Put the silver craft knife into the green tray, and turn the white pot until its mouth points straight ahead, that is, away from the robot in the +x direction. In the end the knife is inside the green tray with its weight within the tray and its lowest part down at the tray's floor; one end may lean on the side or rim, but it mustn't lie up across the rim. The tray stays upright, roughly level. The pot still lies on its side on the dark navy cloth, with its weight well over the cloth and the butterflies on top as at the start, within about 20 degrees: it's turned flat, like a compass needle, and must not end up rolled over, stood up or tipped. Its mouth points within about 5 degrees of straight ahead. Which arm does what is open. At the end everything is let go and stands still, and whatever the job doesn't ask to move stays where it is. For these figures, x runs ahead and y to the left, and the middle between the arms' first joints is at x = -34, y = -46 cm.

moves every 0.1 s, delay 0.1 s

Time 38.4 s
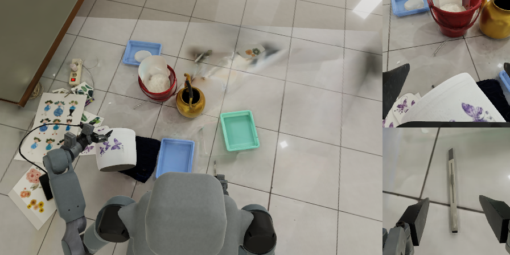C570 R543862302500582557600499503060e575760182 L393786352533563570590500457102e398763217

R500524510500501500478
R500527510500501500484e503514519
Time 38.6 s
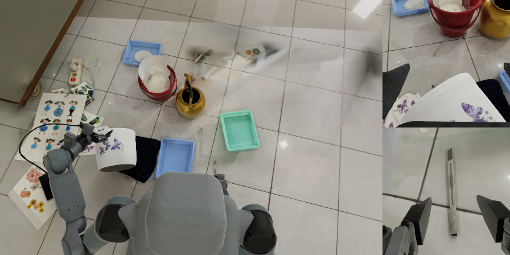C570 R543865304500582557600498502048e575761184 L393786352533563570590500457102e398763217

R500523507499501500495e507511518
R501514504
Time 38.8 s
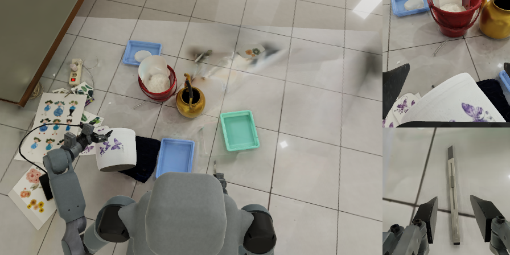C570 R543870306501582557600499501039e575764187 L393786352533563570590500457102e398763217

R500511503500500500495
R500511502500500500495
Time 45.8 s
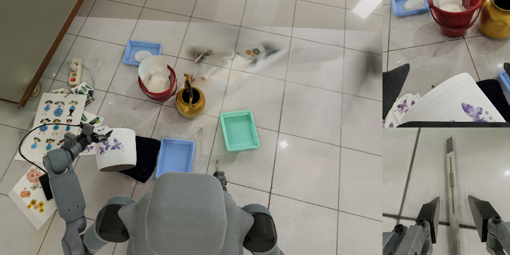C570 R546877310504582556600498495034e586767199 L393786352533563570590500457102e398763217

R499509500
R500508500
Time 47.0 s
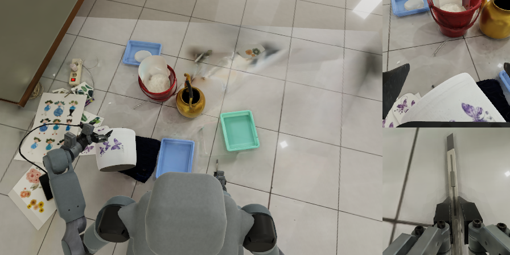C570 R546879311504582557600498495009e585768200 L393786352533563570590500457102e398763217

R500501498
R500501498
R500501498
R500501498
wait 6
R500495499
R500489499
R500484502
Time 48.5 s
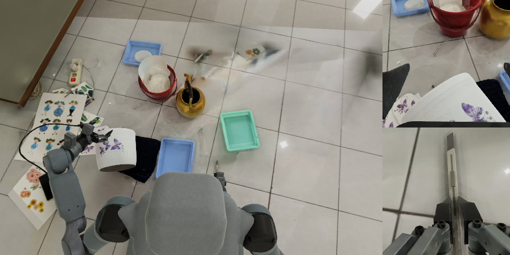C570 R545877308504583555600498496009e585767198 L393786352533563570590500457102e398763217

R501491507
R501495506
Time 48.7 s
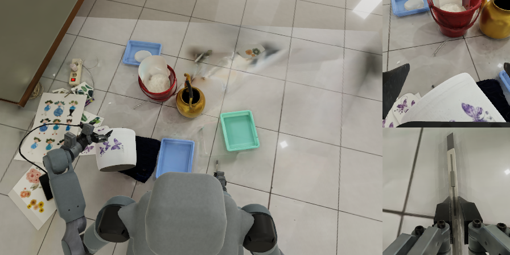C570 R545875308504583555600498496009e586767198 L393786352533563570590500457102e398763217

R502496506
R502496506
R502495506
R501496505
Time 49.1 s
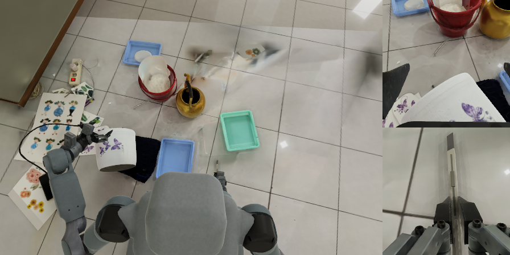C570 R545875309504583556600498495009e586767198 L393786352533563570590500457102e398763217

R500498504
R500499502
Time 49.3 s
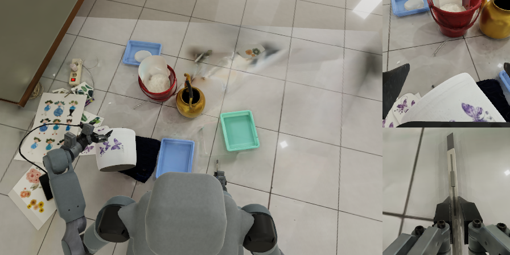C570 R545874309504583556600498495009e586767198 L393786352533563570590500457102e398763217

hold
hold
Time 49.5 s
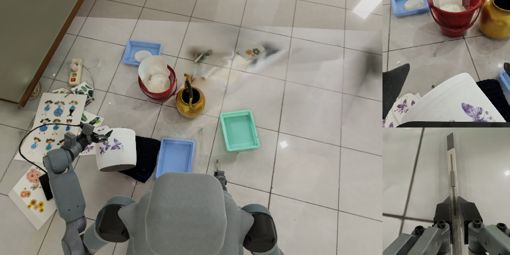C570 R545874310504582556600498495009e586767198 L393786352533563570590500457102e398763217

hold
R501492503
R503484505
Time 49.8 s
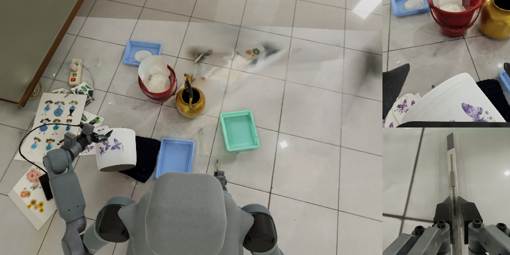C570 R546874310504582556600498495009e586767198 L393786352533563570590500457102e398763217

R505473509
R506467511
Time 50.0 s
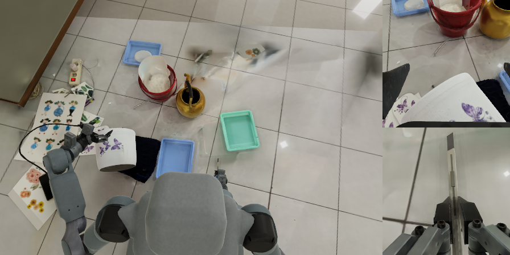C570 R546870311505583556600498495009e587766198 L393786352533563570590500457102e398763217

R511470523
R515476532
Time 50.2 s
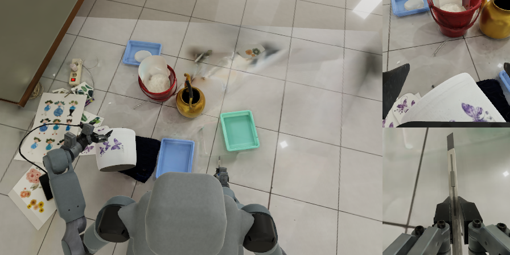C570 R548864314504583556600498495009e589765198 L393786352533563570590500457102e398763217

R522488542e517506530
R523497546e519507537
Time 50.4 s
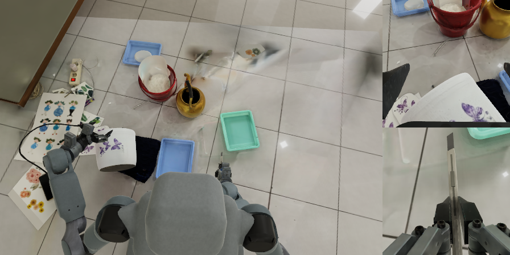C570 R551860320504583556600498495009e591766202 L393786352533563570590500457102e398763217

R526504545500499499491
R524506542
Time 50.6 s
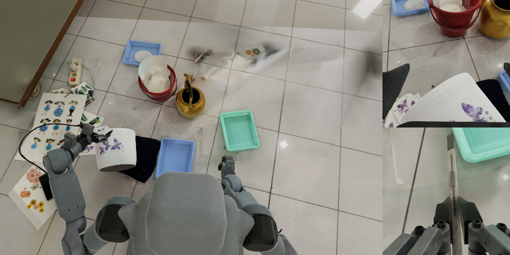C570 R556860330504582557600499495009e594768209 L393786352533563570590500457102e398763217

R526505544
R527505544e515501541
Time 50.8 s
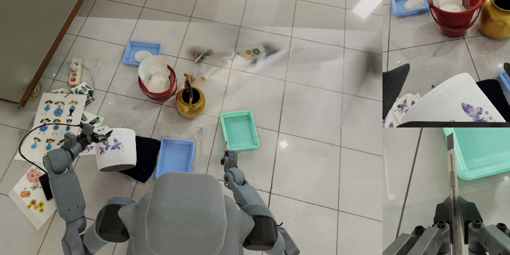C570 R560860338503582557600499496009e596769216 L393786352533563570590500457102e398763217

R527505544e518498543
R528505544
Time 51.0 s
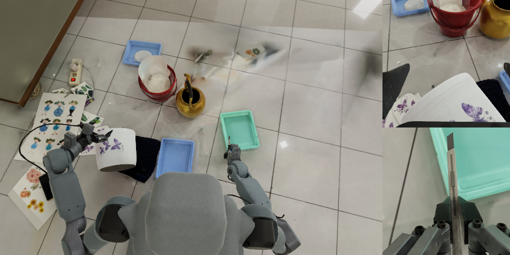C570 R566861347504582557600499495009e598770223 L393786352533563570590500457102e398763217

R524506543499499499491
R525507542
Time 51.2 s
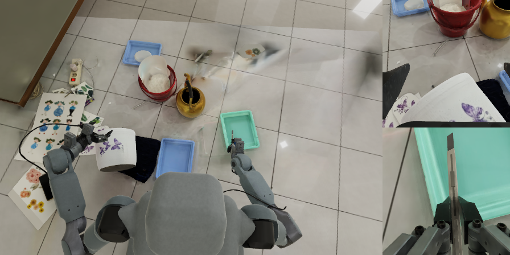C570 R571861356504582557600498496009e600770231 L393786352533563570590500457102e398763217

R525506541e510493540
R524506539e510491540
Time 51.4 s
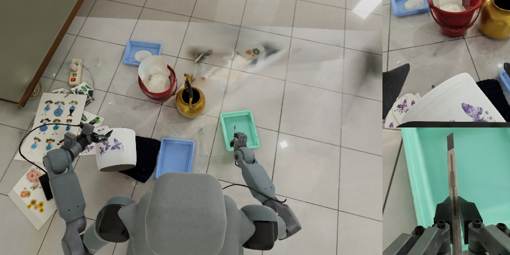C570 R574862363504582556600498496009e601770237 L393786352533563570590500457102e398763217

R521506532
R517505526500499500491
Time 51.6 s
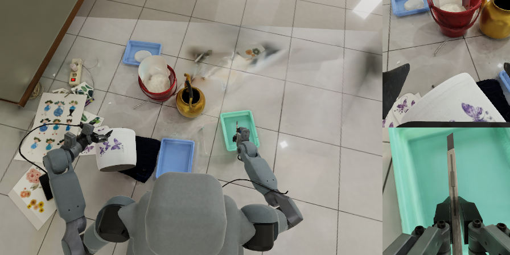C570 R580863373504582556600498496009e603768246 L393786352533563570590500457102e398763217

R511505515
R508504510
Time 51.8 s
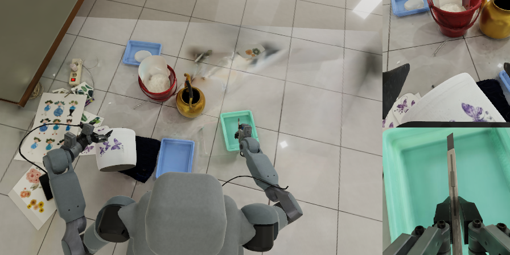C570 R583863377503582557600498497009e603767251 L393786352533563570590500457102e398763217

R503503504e506494510
R500502501e506494507
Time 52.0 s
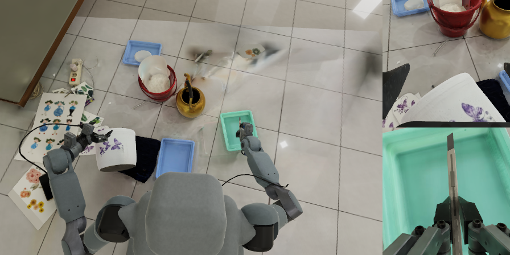C570 R584864379503582557600498497009e603767252 L393786352533563570590500457102e398763217

R501501499
R501502499
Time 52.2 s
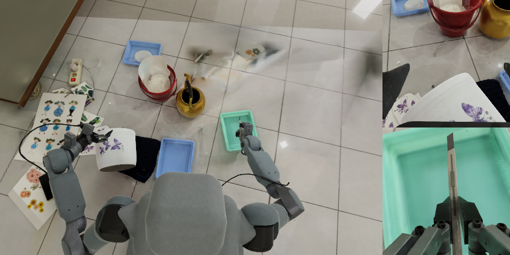C570 R584864379503582557600498497009e605766254 L393786352533563570590500457102e398763217

R500501499
hold
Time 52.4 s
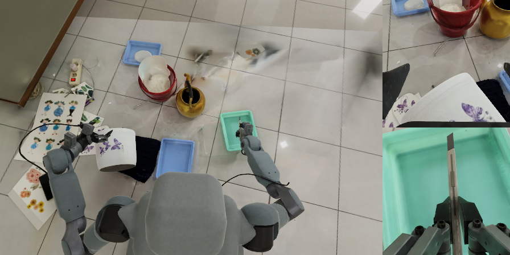C570 R584864379503582557600498497009e605766254 L393786352533563570590500457102e398763217

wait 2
R500512499
R500520500
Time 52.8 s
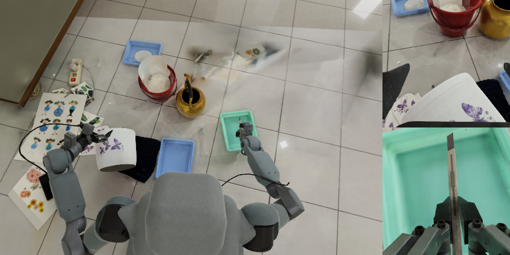C570 R584865379503582557600498497009e604766254 L393786352533563570590500457102e398763217

R500524498
R500519499
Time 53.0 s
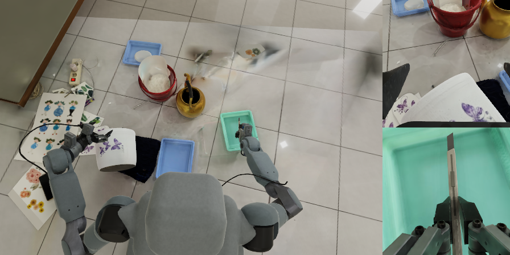C570 R584869379503582557600498497009e603766255 L393786352533563570590500457102e398763217

R501515500
R501512501e500498509
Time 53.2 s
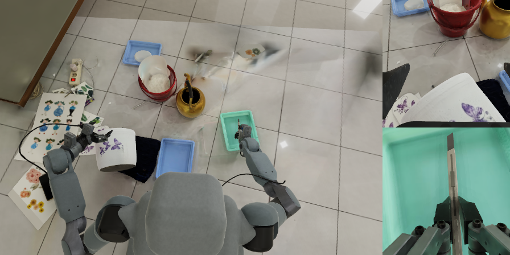C570 R584872379503583556600498497009e602767256 L393786352533563570590500457102e398763217

R501509501e501497508
R502505500
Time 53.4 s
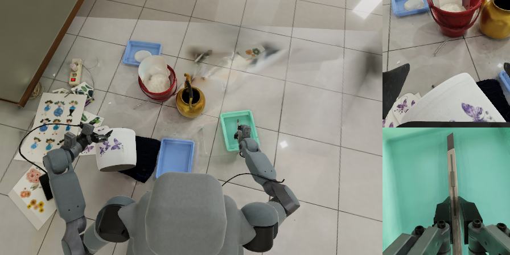C570 R583874379502583556600499497009e601767257 L393786352533563570590500457102e398763217

R502505500
R500506500
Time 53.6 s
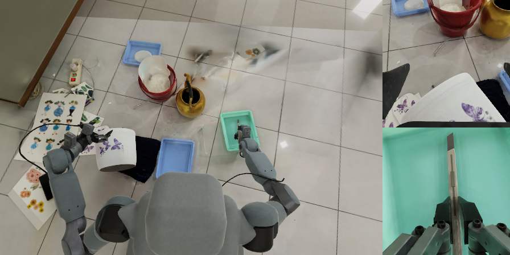C570 R584875379503583556600498497009e601767258 L393786352533563570590500457102e398763217

R500508500
R500508500
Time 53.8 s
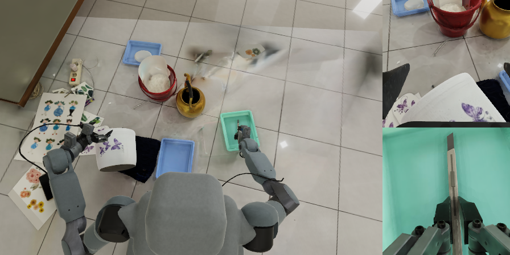C570 R584876379503583556600498497009e601767258 L393786352533563570590500457102e398763217

R500504500
R500501500
